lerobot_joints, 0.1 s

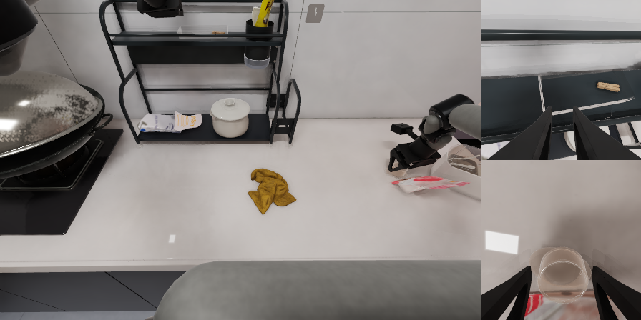R joints -51 43 -45 -46 34 53 -37, 532 -462 26, 16 3 -99, 19 -98 0, 57. L joints -89 30 -60 -46 94 39 -2, 725 221 414, 81 -21 -55, -16 -98 13, 20. Torso joints 636. Base. Camera 62 58 550, 69 0 -72, 0 -100 0
{"right_j1.pos": -50.6, "right_j2.pos": 42.6, "right_j3.pos": -45.2, "right_j4.pos": -46.0, "right_j5.pos": 34.0, "right_j6.pos": 52.8, "right_j7.pos": -36.5, "right_grip.pos": 64, "left_j1.pos": -88.7, "left_j2.pos": 30.4, "left_j3.pos": -59.7, "left_j4.pos": -46.3, "left_j5.pos": 94.0, "left_j6.pos": 39.3, "left_j7.pos": -2.2, "left_grip.pos": 22, "t1.pos": 635.7, "forward.pos": 0.0, "left.pos": 0.0, "turn_left.pos": 0.0}

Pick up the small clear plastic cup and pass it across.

{"right_j1.pos": -50.5, "right_j2.pos": 42.6, "right_j3.pos": -45.2, "right_j4.pos": -46.0, "right_j5.pos": 34.0, "right_j6.pos": 52.7, "right_j7.pos": -36.5, "right_grip.pos": 54, "left_j1.pos": -90.3, "left_j2.pos": 42.8, "left_j3.pos": -66.3, "left_j4.pos": -64.6, "left_j5.pos": 105.3, "left_j6.pos": 36.1, "left_j7.pos": 6.1, "left_grip.pos": 22, "t1.pos": 635.7, "forward.pos": 0.0, "left.pos": 0.0, "turn_left.pos": 0.0}
